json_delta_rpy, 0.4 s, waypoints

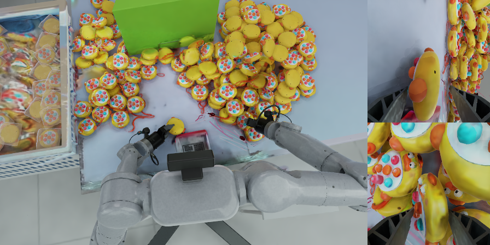R 314 -307 63, 51 33 -79, -17 -86 -48, 38. L 319 55 39, 55 -71 -44, 28 -35 90, 51. Camera -35 20 1224, 31 -2 -95, -10 -100 -1

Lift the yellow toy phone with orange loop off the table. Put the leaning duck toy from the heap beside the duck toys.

{"right": {"position": {"x": -5.7, "y": 0.1, "z": 6.4}, "rotation": {"roll": -0.2, "pitch": 0.0, "yaw": -0.2}, "grip": 0.00}, "left": {"position": {"x": 0.7, "y": -0.9, "z": 2.2}, "rotation": {"roll": -0.2, "pitch": -0.2, "yaw": 0.0}, "grip": 0.00}}
